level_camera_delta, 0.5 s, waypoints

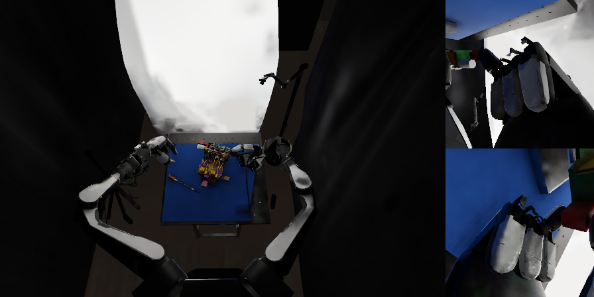R 57 1125 678, -82 0 58, 4 -100 5, 24, tips 47 99 66, 49 48 71, 27 75 4, 40 74 -11, 54 71 -26. L -233 1119 650, 94 33 -9, 8 4 100, 36, tips 29 -106 73, 29 -47 75, 13 -73 13, 26 -76 -3, 41 -77 -14. Camera 1206, 0 85 53, 100 0 0

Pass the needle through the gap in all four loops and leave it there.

R500500500500500500476t500500500i500500500 L493522449511531523498t500501500i500499500m500500500
